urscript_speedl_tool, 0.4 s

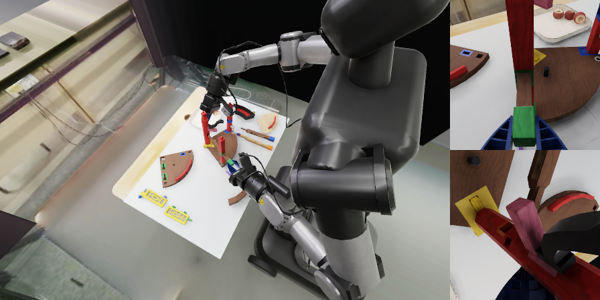R -100 772 597, -32 83 -46, -44 -56 -70, 0. L 26 802 409, -52 41 75, 82 0 57, 18. Camera 910, 0 86 51, 100 0 0

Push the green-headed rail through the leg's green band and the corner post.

speedl(in_tool([0.000, 0.000, 0.000, 0.00, 0.00, 0.00]), a=5) # right
rq_move(255) # right
speedl(in_tool([0.005, 0.000, 0.016, -0.01, 0.02, 0.00]), a=5) # left
rq_move(255) # left
